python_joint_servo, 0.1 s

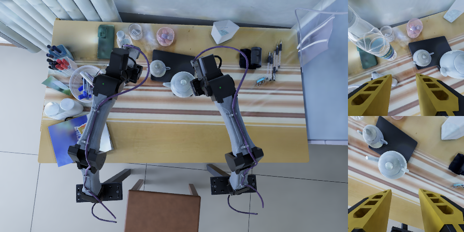R joints 18 121 128 -80 -1 -2, 439 -167 201, 27 11 -96, 35 -94 -1, 47. L joints -20 130 131 -57 2 3, 531 107 183, 52 -23 -83, -40 -92 0, 40. Camera 225 -36 1173, 9 -1 -100, -5 -100 1
right.servo_j([0.307, 2.115, 2.241, -1.403, -0.019, -0.042])
right.gripper.move(0.047)
left.servo_j([-0.356, 2.272, 2.295, -0.994, 0.030, 0.048])
left.gripper.move(0.040)

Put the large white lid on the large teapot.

right.servo_j([0.307, 2.119, 2.237, -1.392, -0.017, -0.039])
right.gripper.move(0.048)
